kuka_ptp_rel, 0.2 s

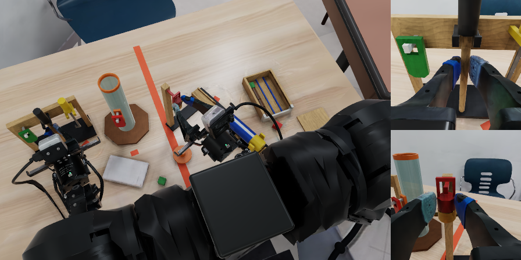R joints -5 20 -44 77 21 -16 41, 296 -32 177, 92 37 15, 38 -93 -1, 20. L joints -7 -14 9 43 -22 2 -41, 380 252 106, 99 14 0, 14 -99 0, 8. Camera -46 67 798, 39 -16 -91, -37 -93 0

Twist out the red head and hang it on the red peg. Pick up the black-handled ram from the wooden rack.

R: PTP_REL {A1 1.04, A2 -0.57, A3 -0.01, A4 -0.58, A5 -0.01, A6 0.20, A7 -0.70}
R: GRIP(0.0)
L: GRIP(0.0)
